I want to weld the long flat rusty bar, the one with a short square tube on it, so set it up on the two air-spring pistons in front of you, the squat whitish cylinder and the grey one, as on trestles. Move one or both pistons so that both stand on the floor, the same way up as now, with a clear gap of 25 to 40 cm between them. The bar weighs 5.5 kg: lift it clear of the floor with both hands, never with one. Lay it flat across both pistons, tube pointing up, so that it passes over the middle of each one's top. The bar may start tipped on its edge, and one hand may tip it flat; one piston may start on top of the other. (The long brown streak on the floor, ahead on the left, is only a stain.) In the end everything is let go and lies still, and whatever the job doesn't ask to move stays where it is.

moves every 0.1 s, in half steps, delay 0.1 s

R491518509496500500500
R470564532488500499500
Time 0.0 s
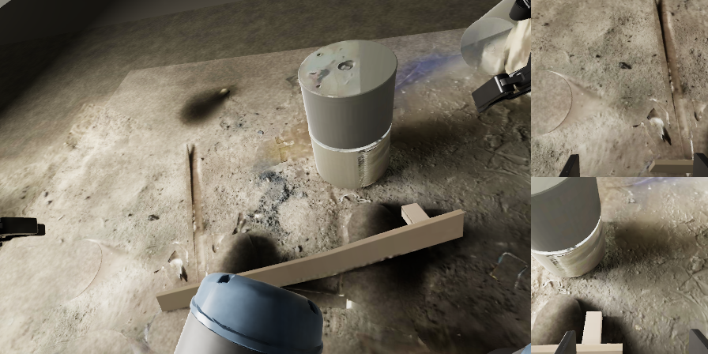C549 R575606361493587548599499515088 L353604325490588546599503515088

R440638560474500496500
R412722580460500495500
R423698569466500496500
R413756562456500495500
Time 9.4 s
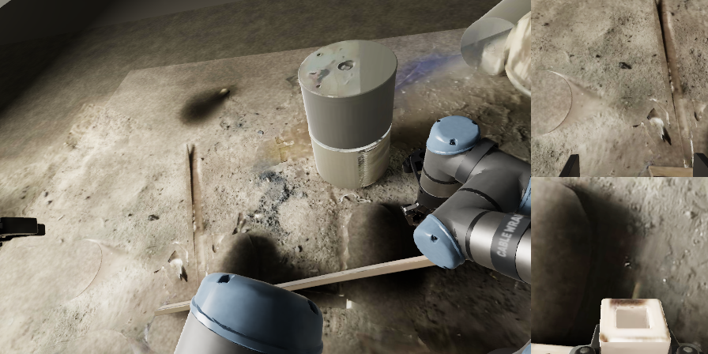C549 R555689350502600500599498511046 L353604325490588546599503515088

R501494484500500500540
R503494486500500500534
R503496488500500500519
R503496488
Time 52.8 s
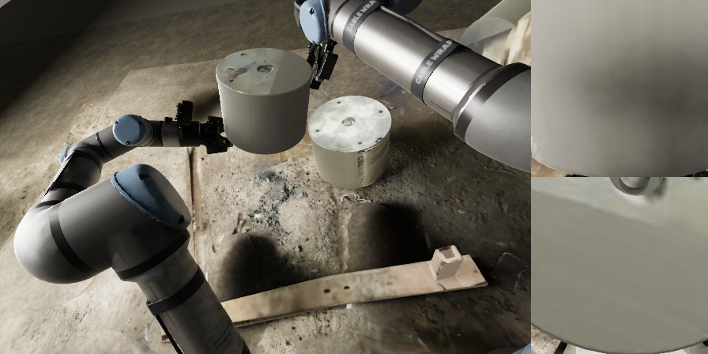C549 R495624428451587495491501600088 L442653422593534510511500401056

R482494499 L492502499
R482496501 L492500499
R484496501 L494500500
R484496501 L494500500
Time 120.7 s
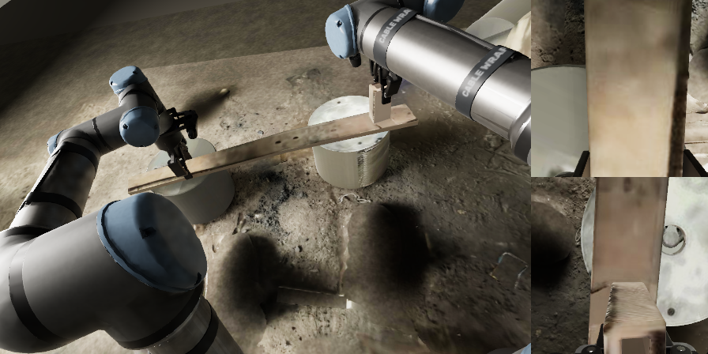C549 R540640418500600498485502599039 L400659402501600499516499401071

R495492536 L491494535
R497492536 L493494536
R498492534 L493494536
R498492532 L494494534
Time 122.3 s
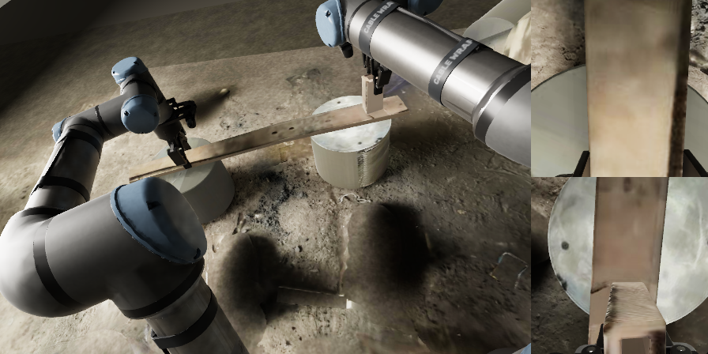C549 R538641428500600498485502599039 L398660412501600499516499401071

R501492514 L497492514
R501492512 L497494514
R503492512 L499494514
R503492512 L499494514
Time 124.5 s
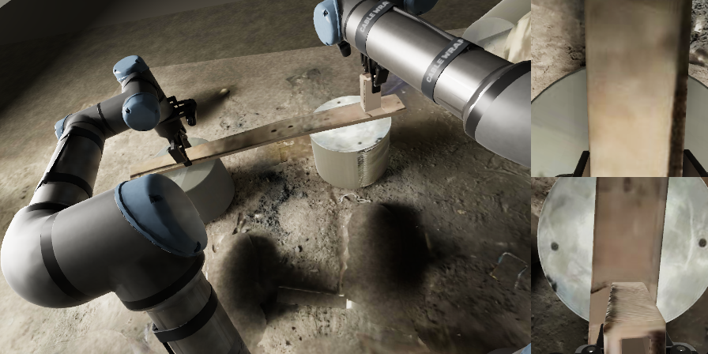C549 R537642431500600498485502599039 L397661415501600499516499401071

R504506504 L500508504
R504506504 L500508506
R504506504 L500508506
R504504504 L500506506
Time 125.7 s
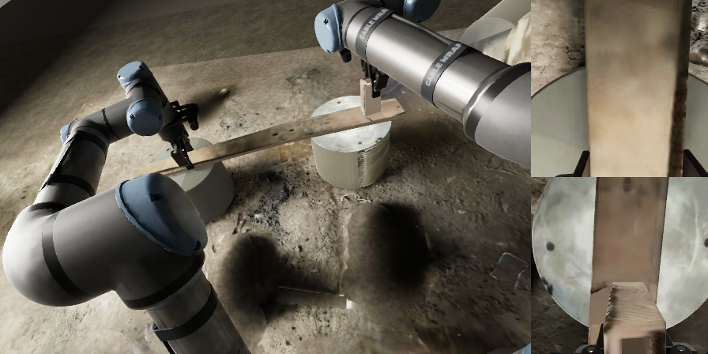C549 R537645431500600498485502599039 L397664415501600499516499401071

R504502506 L500502506
R504500506 L498502506
R504500504 L500502506
R504500504 L500502506
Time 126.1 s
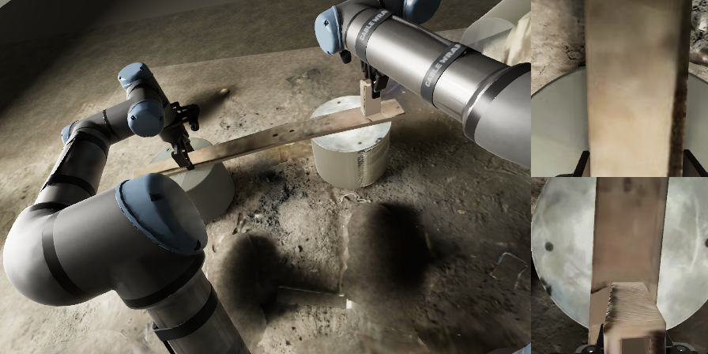C549 R537646431500600498485502599039 L397665415501600499516499401071

R504502504 L500504504
R504502504 L498502504
R504502504 L498502504
R504502504 L498502504
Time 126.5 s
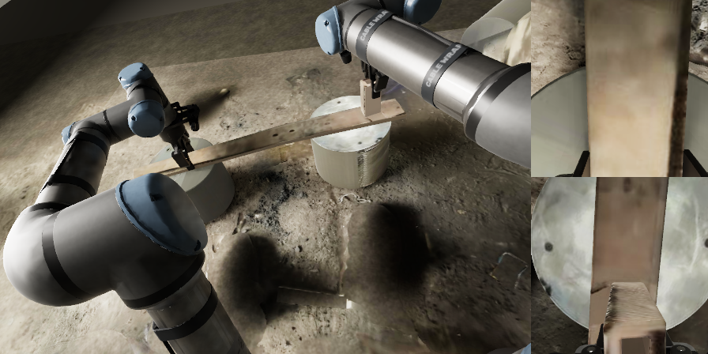C549 R537646431500600499485501599039 L397665415501600499516499401071

R504502504 L500502504
R504502504 L500502504
R504502504 L500502504
R504502504 L500502504
R504502504 L500502504
R504502504 L498502504
R504502504502500500523 L498502504500500502517
R504502504502500500523 L498502504500500502517
R504502504502500500523 L498502504500500502517
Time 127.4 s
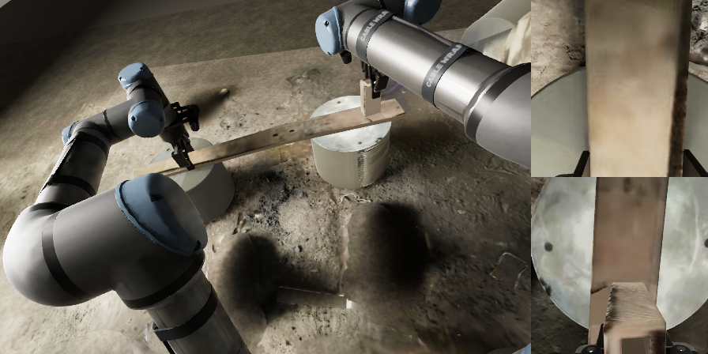C549 R537646431500600499485501599039 L397665415501600500516499401071

R504502504500500500523 L498502504500500502517
R504502502500500498517 L500502504500500500512
hold
hold
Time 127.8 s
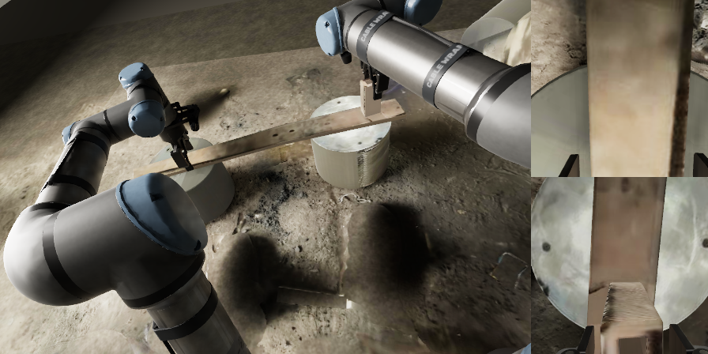C549 R537646432500600500485500599062 L397665415500600500516500401088

hold
hold
hold
hold
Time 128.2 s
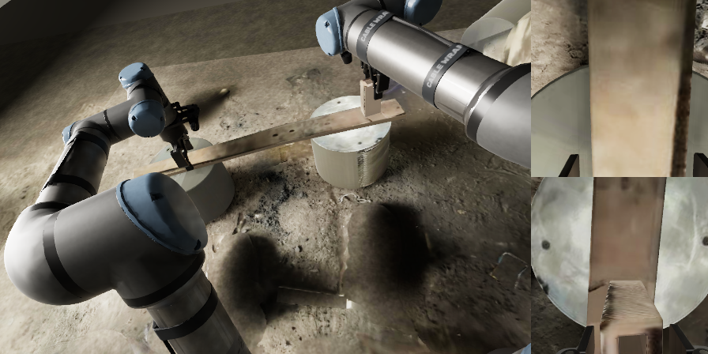C549 R537646432501600500485500599062 L397665415500600500516500401088

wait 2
R500480500 L500480498
R500460500 L500460498
R500418500500500502526 L500418498
R500384500500500502526 L500382500
R500352498500500502526 L500348500
R500332498500500500526 L500328500
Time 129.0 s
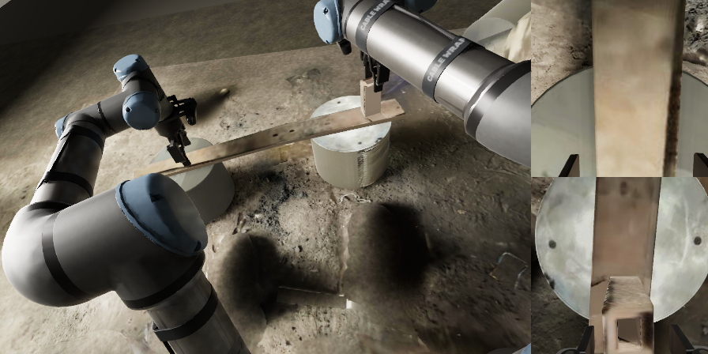C549 R537638432501600500485500599068 L397658415500600499516499401088

R502334498500500500514 L500330498
R502342498 L500336498
R502384498 L500378496
R502424498 L500418498
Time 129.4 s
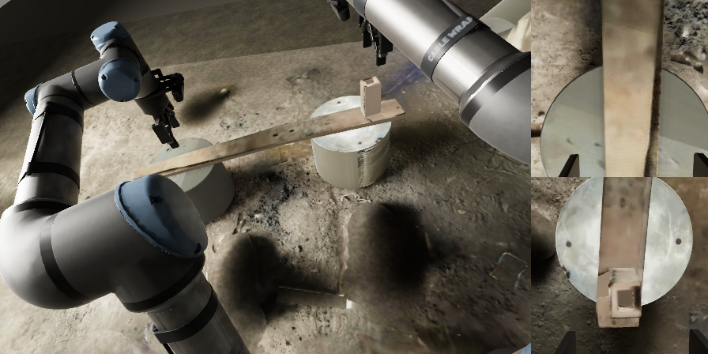C549 R537619432500600500485500599088 L397638416500600499516499401088

R502458498 L500456498
R502480498 L500480498
R500490500 L500490500
R500496500 L500496500
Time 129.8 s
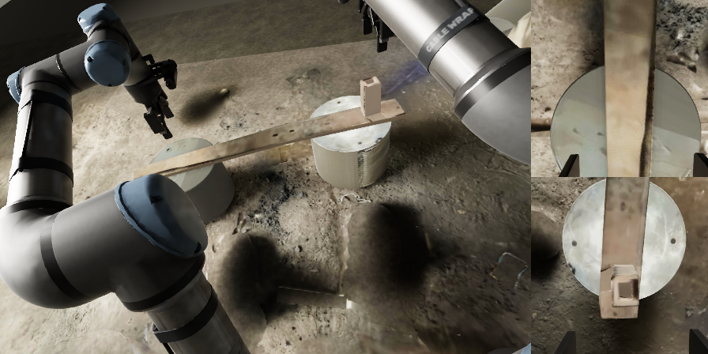C549 R537612432500600500485500599088 L397631415500600500516500401088

hold
hold
hold
hold
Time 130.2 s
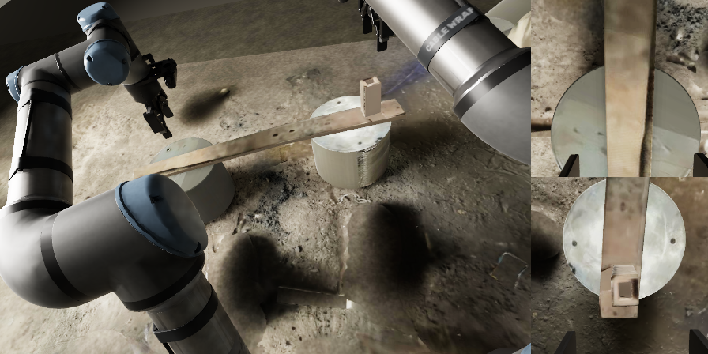C549 R537611432500600500485500599088 L397631415500600500516500401088

hold
hold
hold
hold
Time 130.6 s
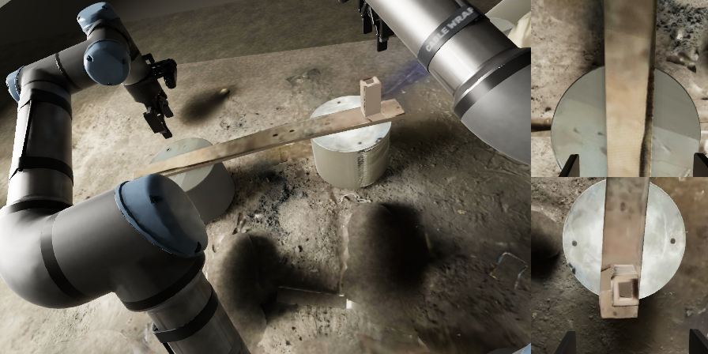C549 R537611432500600500485500599088 L397631415500600500516500401088

hold
hold
hold
hold
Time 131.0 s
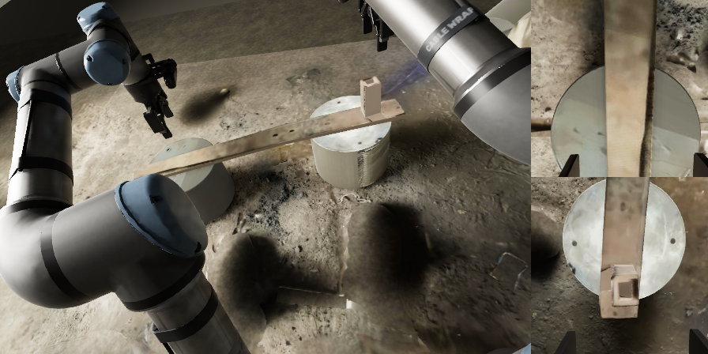C549 R537611432500600500485500599088 L397631415500600500516500401088

hold
hold
hold
hold
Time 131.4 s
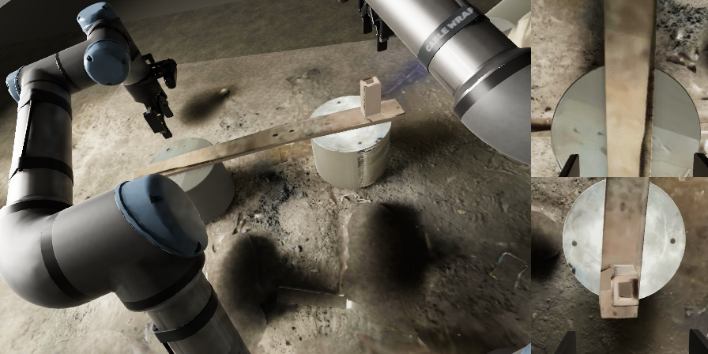C549 R537611432500600500485500599088 L397631415500600500516500401088

done
